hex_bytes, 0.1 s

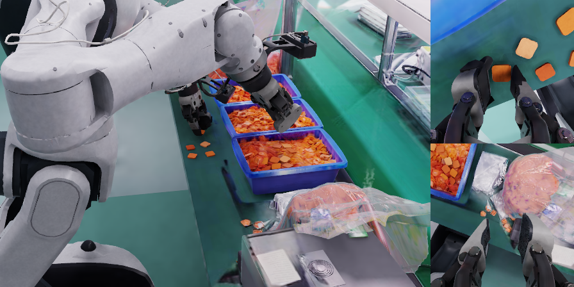R 127 487 926, 49 82 29, 51 0 -86, 36. L -45 759 1372, 26 96 -8, -31 0 -95, 19. Camera 787, 0 51 86, 100 0 0

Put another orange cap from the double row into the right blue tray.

800800800800800800B0E8C38A07857F780C832FFF
